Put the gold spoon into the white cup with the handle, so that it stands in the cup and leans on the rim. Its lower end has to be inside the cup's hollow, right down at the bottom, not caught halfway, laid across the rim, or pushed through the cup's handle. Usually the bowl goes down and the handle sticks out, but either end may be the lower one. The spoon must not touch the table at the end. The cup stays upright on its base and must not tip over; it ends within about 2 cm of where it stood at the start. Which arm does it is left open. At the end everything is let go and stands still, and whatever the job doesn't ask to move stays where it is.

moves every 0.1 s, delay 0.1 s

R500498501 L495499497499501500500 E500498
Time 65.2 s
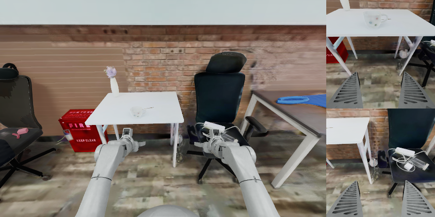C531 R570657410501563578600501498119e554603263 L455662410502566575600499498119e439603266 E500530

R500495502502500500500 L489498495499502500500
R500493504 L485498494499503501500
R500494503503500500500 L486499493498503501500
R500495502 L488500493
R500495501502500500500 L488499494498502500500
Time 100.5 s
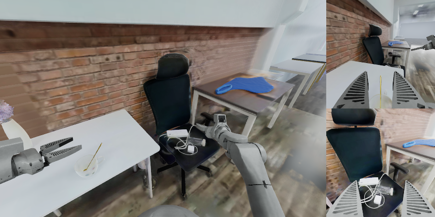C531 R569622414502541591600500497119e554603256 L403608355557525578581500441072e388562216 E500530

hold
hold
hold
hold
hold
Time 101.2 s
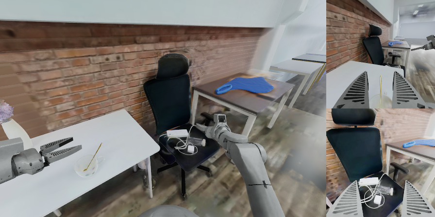C531 R569622414502541591600500497119e554603256 L403608355557525578581500441072e388562216 E500530

done
